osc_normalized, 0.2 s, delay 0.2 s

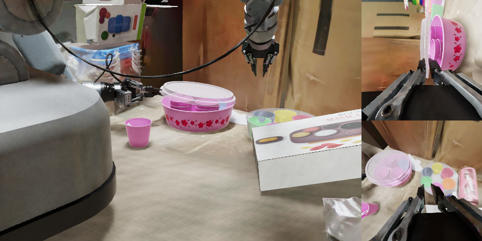R 505 -239 218, 56 32 -76, 49 -87 0, 19. L 434 92 119, 84 -54 -4, -4 2 -100, 10. Camera -413 -821 451, 68 66 -33, 69 -72 0

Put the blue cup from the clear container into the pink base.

[0.000, 0.000, 0.000, 0.000, 0.000, 0.000, 0.60, 0.003, 0.001, -0.033, 0.000, 0.000, 0.000, 1.00]
